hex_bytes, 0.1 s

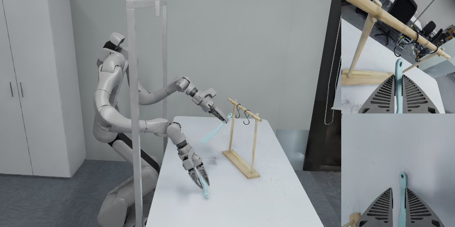R 177 898 1379, 48 86 -15, -87 50 5, 33. L 329 664 1701, 74 58 -35, 8 -59 -80, 17. Base. Camera 955, 0 34 94, 100 0 0

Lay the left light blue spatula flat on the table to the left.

800800800800800800B7E8027C47F68108117D3FFF800800800
